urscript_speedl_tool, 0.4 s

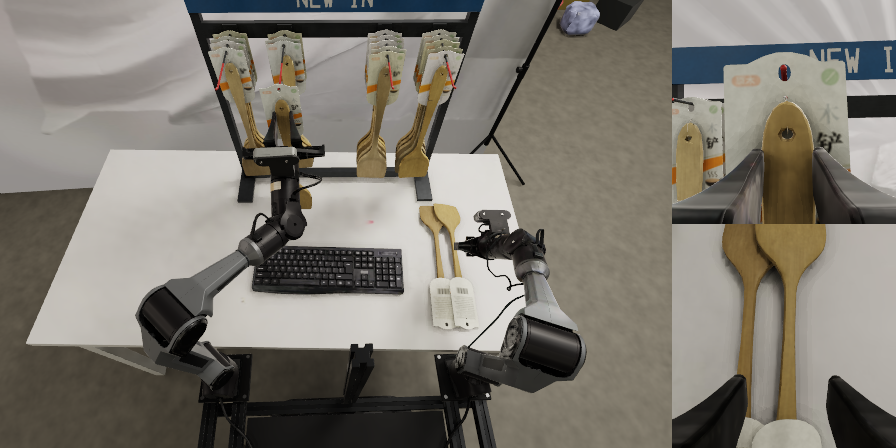R 375 872 450, -8 89 46, 100 9 1, 44. L -106 531 566, -5 -39 92, 100 1 6, 27. Camera 1016, 0 86 51, 100 0 0

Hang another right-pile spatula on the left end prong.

speedl(in_tool([0.022, 0.008, 0.143, 0.17, 0.08, 0.07]), a=5) # right
rq_move(144) # right
speedl(in_tool([-0.008, -0.001, 0.009, 0.02, 0.00, 0.01]), a=5) # left
rq_move(255) # left
